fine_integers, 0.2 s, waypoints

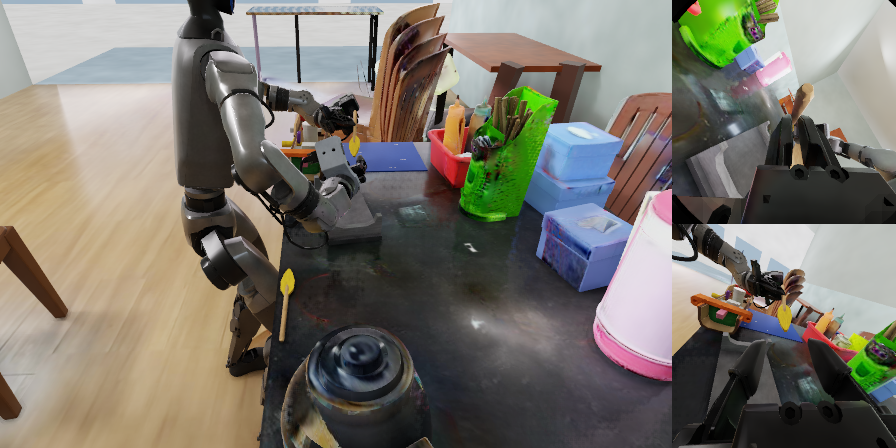R 224 -142 151, 54 84 2, 77 -50 40, 46. L 299 5 175, 24 -97 8, -47 -4 88, 7. Camera -124 -886 519, 33 78 -54, 92 -39 0
22411,-14234,15143,-14730,-12692,-19061,4601,29916,481,17486,15045,-1830,5951,720

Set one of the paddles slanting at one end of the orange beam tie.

22430,-14178,15200,-14844,-12710,-18954,4646,29797,314,17666,14973,-1876,5960,0
